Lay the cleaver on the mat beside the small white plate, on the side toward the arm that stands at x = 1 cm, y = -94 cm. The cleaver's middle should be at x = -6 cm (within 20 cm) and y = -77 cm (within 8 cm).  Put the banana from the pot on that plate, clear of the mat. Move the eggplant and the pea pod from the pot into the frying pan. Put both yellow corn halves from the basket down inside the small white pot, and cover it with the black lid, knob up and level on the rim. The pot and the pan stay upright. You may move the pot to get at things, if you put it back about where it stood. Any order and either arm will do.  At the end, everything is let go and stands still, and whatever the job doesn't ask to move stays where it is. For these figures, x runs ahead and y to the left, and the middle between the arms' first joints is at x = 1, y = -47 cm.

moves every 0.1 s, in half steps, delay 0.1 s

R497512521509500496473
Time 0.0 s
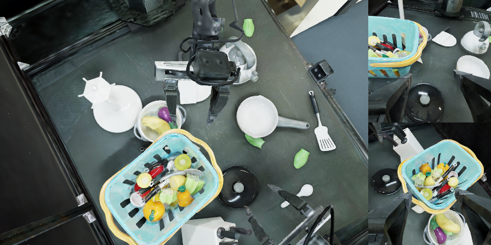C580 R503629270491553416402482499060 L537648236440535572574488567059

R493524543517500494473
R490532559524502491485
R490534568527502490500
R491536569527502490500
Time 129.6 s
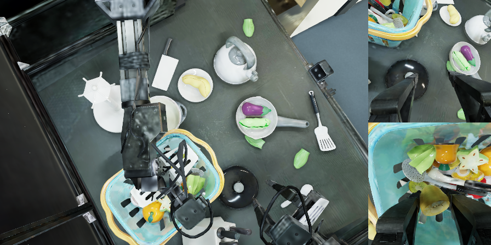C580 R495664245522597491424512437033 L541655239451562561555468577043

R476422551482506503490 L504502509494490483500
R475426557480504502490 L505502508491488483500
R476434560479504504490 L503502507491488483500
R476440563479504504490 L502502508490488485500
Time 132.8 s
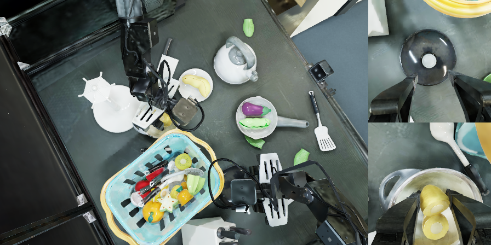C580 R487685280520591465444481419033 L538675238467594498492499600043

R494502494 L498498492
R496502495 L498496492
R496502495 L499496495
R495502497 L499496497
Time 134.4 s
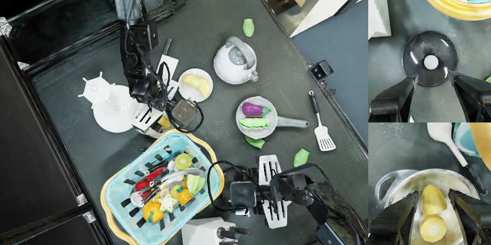C580 R487685280520592465444481419041 L537676237466594498491499600043

R497476512 L491532499
R493452524 L491532499
R495434536 L493528500
R499432548 L494524499
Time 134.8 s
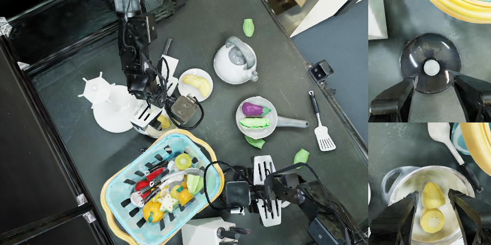C580 R486680281520591465445481419041 L536680237466594498491499600043

R504434549 L494520499
R511448560504504500500 L495520497
R517460573508506498500 L496520500
R522466576511504497500 L497520498
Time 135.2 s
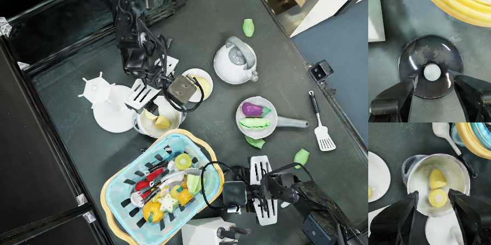C580 R486668289520591465442482420041 L535683237466594498491499600043

R525474580513502498500 L498514499
R524480584513502498500 L498508499
R524486584512500500500 L498506499
R526492585512498500500 L498506499
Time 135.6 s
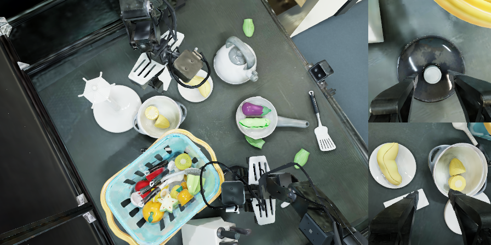C580 R490662302520593469440487421041 L534685237466594498491499600043

R528496586513494501500 L500506500
R529498585513494501500 L500504500
R528500586512492503500
R526500585511490502500
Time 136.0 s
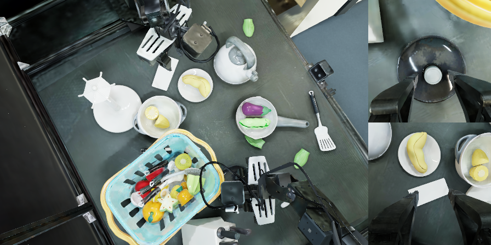C580 R495660316521595475442492419041 L534685237466594497491499600043

R526502585512488503500
R524504582512486503500
R522506576511486504500
R519506565510488503500
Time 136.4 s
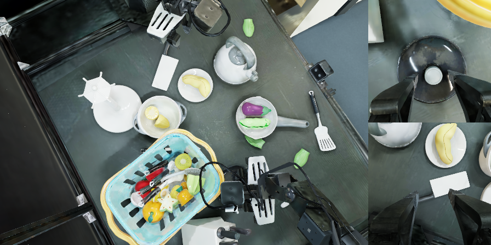C580 R499658330522596481447495415041 L534685237466594497491500600043

R515508553510488503500
R509508540509492505500
R508508533507492504500
R508508530507492504500
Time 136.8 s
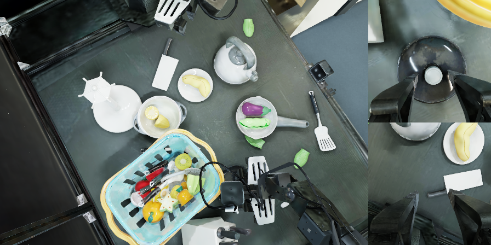C580 R502657338522596485453497412041 L534685237466594497491500600043

R507508527507492504500
R507510523507494504500
R507510523507494504500
R506510522507494504500
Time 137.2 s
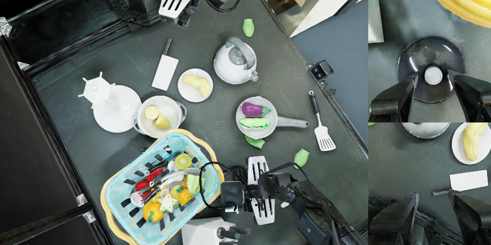C580 R503657342522597487456498410041 L534685237466594497491500600043

R506510522507494504500
R502508515505496503500
R500510512
R500508507
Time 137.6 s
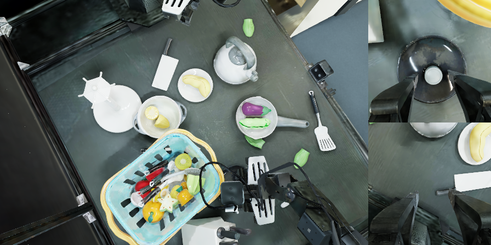C580 R504657344522597489459499409041 L534685237466594497491500600043

R500510507
R499510506
R500510504
R500510504
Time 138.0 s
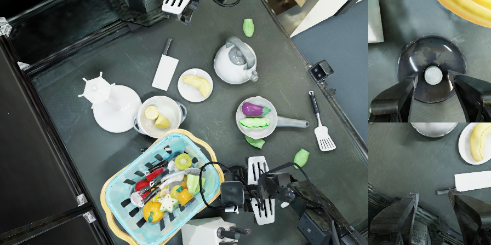C580 R504657344521597489459499409041 L534685237466594497491500600043

R500506504
R499504502
hold
hold
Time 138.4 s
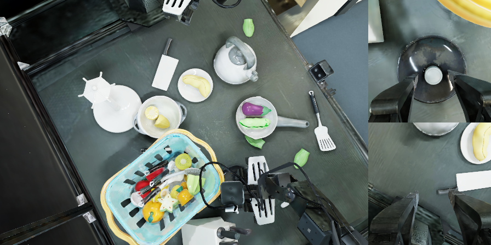C580 R504658345521597490459500409041 L534685237466594497491500600043

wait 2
L500500500500502500460
L502500501500500500460
L500500500500500500472
L500500500500500500475
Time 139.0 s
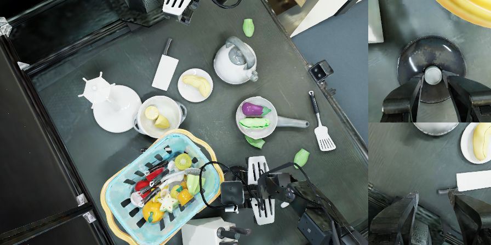C580 R504658345520597490459500409041 L534685237466594497491500600025

L502500501500500500475
L500502500500500500475
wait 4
L503468514502500501490
L506436525505500503490
L500422547505514503490
L498428562506528501490
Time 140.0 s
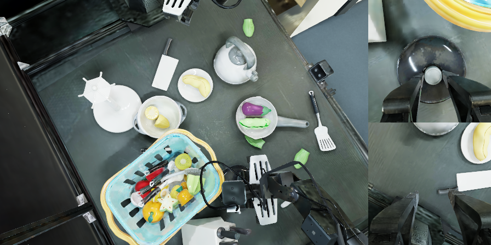C580 R504658345520597491459500409041 L534680238466594497491500600025

L489450570503536499490
L483466576501542498490
L479474578500544500490
L478474576502542501490
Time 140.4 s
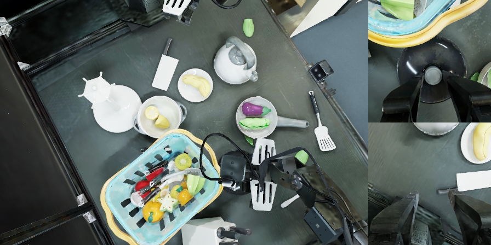C580 R504658345520597491459500409041 L532673249467594504515501599025

L472472579503542502490
L466472580506542501490
L461474581504542500490
L456476581504538500490
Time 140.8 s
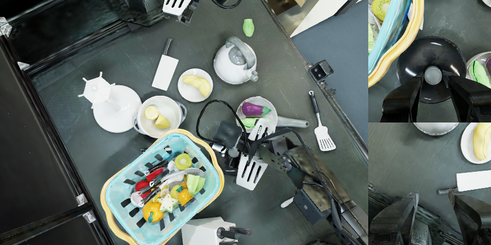C580 R504658345520597491459500409041 L528670262469594513542502591025

L470480559504524500490
L468480558505524499490
L462480568504530500490
L462478559504524500490
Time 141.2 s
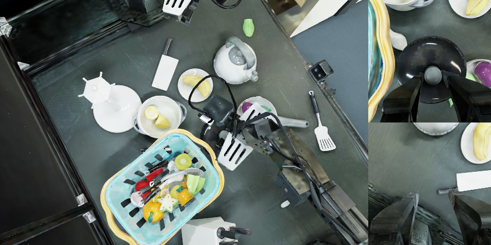C580 R504658345520597491459500409041 L523669272473595518559502580025

L458480559504526500490
L451478566506532501490
L459480553506524501490
L453480547508524502490
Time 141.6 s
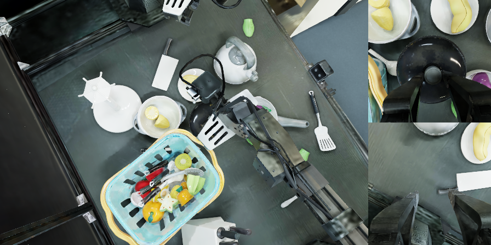C580 R504658345520597491459500409041 L516668281477595522573502568025

L441478551508532502490
L449478542508524502490
L443476533508520502490
L442476531506522501490
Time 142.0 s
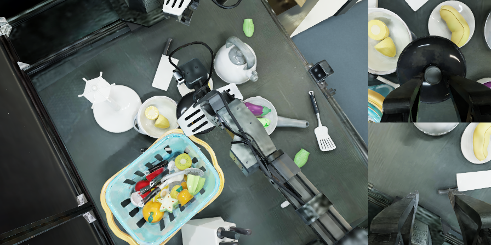C580 R504658345520597491459500409041 L507669287481595526584502555025

L441476528506520501490
L446474524506516501490
L463474520506510501490
L472476516506508501490
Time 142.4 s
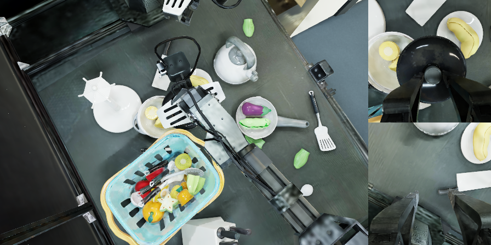C580 R504658345520597491459500409041 L498669290485595528590501544025

L476476513508508502490
L475478511508508502490
L474474508507506504490
L478476510505506503490
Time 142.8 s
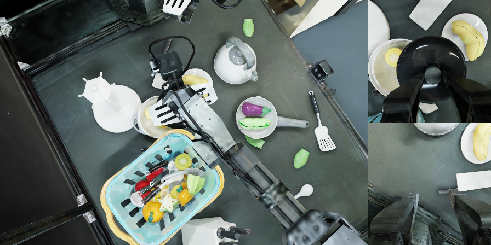C580 R504658345520597491459500409041 L495670291487595529592501540025

L478474510505506503490
L479476511506506501490
L480474509508504502490
L488472509508502502490
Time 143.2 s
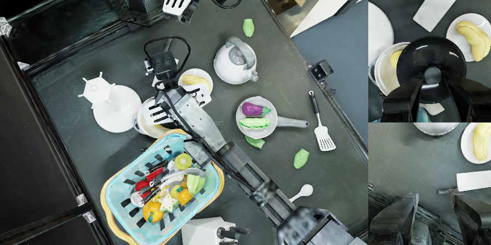C580 R504658345520597491459500409041 L492670291488595528593501537025

L494470510507500504490
L497472512507500504490
L497470512507500504490
L496472511507500504490
L497474510505500503490
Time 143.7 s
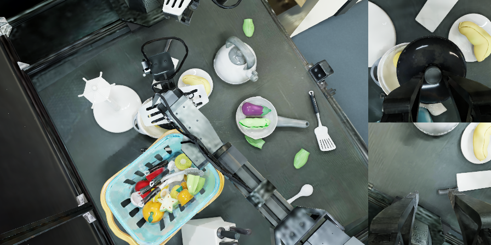C580 R504658345520597491459500409041 L491670291488595529593500537025

L498476508
L500482504
L501486503
L502488501
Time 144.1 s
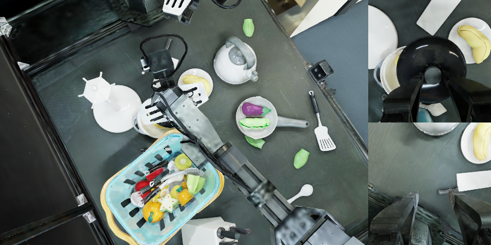C580 R504658345520597491459500409041 L490668291487594530593501537025

L502492501
L500496500
hold
hold
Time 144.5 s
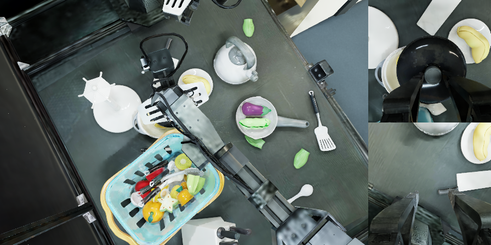C580 R504658345520597491459500409041 L490667291487594531593501537025

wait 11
L485502486
L472504476
L470504473
L467508469
L473512475
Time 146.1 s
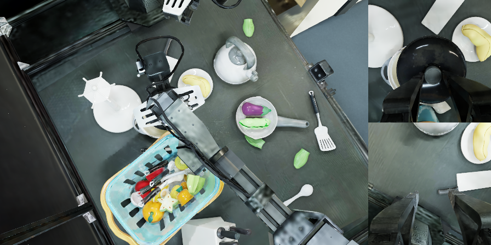C580 R504658345520597491459500409041 L487667289487594531593501536025

L480516479
L485518482
L487518483
L492526486
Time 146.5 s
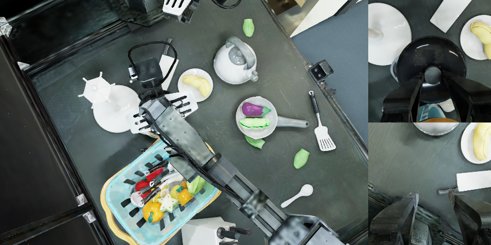C580 R504658345520597491459500409041 L484667287486594532593502536025

L496532488
L496538488
L498538487
L499536486496500495490
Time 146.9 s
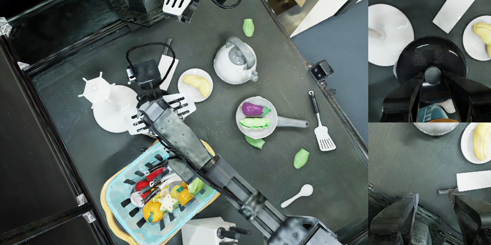C580 R504658345520597491459500409041 L483667287485593533593502536025

L501534487496500495490
L503534488496500495490
L502530489496498495490
L500530488496500495490
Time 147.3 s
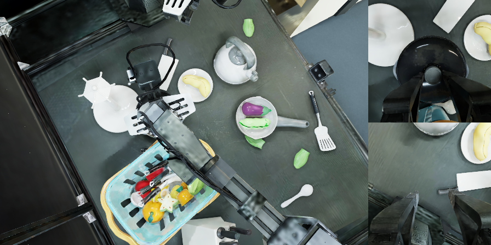C580 R504658345520597491459500409041 L483668286485593533593502536025

L499524490496500495490
L501518494
L503508499
L503502499
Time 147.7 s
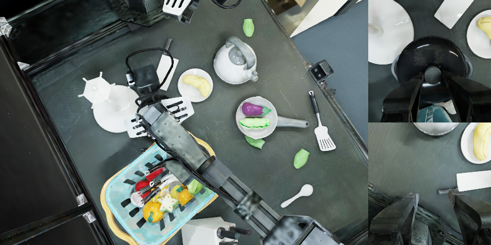C580 R504658345520597491459500409041 L482671285487594531593501536025

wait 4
L502500501500500500514
L502502501500500500513
L500502500500500500510
hold
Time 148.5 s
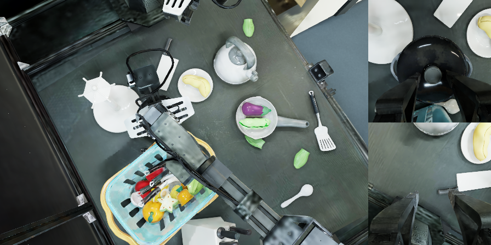C580 R504658345520597491459500409041 L483671285487594531593501536036

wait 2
L498466499503500502500
L496434495504500505500
L525414497504494505500
L547396500506488506500
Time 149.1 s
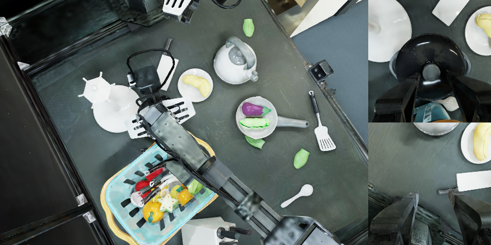C580 R504658345520597491459500409041 L484669284488594530593500537036

L573398506507486504500
L591410515507488504500
L571436514505492503500
L543458509505496503500
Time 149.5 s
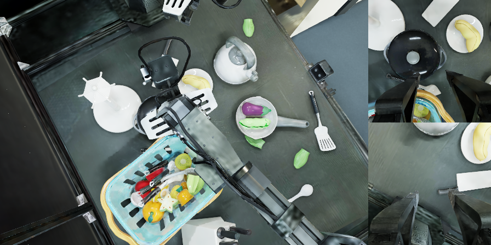C580 R504658345520597491459500409041 L495655284484593532590500544036

L522478502502496501500
L516480500
L518480501502496501500
L522480506
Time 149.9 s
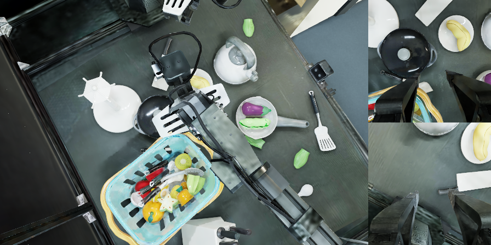C580 R504658345520597491459500409041 L499653285483593532588500547036

L513482505
L509482505
L503484502
L505484503
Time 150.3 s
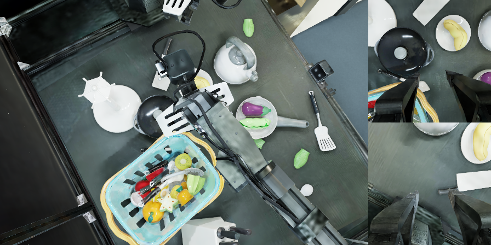C580 R504658345520597491459500409041 L500652285483593532588500547036

L505484503
L505484503
L503488502
L502494501
L503496499
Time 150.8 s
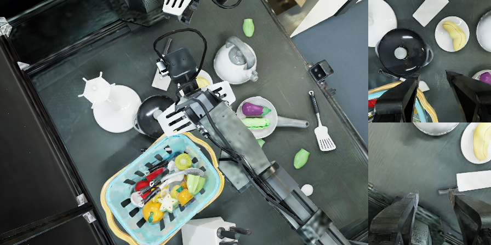C580 R504658345520597491459500409041 L501651285482593533588500547036

hold
hold
hold
hold
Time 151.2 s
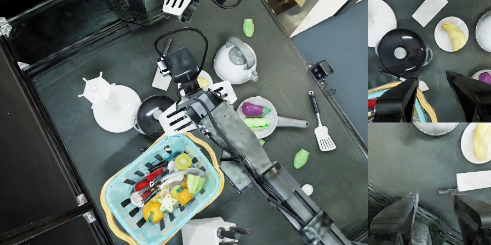C580 R504658345520597491459500409041 L501650285482593533588500547036

hold
hold
hold
hold
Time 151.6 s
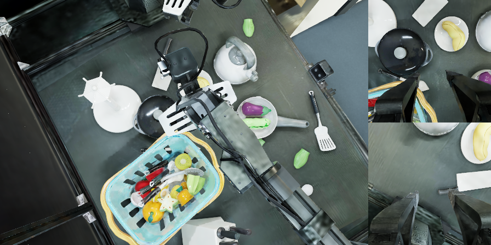C580 R504658345520597491459500409041 L501650285482593533588500547036

hold
hold
hold
hold
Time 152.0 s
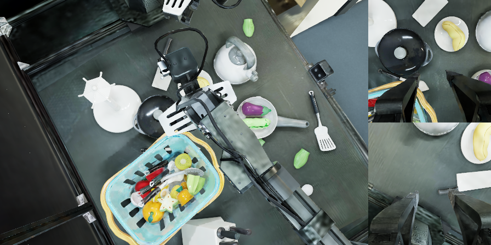C580 R504658345520597491459500409041 L501650285482593533588500547036

hold
hold
hold
hold
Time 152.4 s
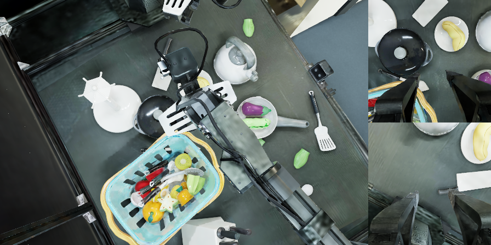C580 R504658345520597491459500409041 L501650285482593533588500547036

done
